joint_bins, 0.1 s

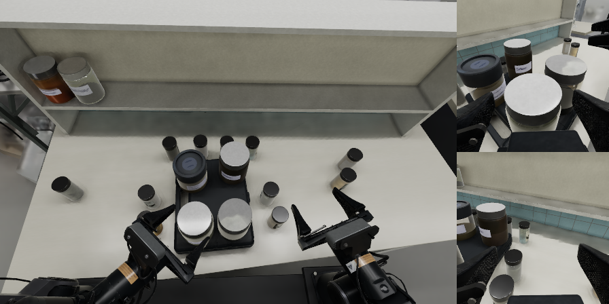R joints 13 1 1 -2 16 -5, 174 -248 193, 94 28 -19, 31 -94 12, 100. L joints -98 73 -11 -68 -57 32, 137 48 176, 70 -65 -30, -68 -73 0, 100. Camera 14 -21 694, 51 -5 -86, -5 -100 3

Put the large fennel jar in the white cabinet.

128 128 128 128 128 128 255 134 138 127 138 126 120 255
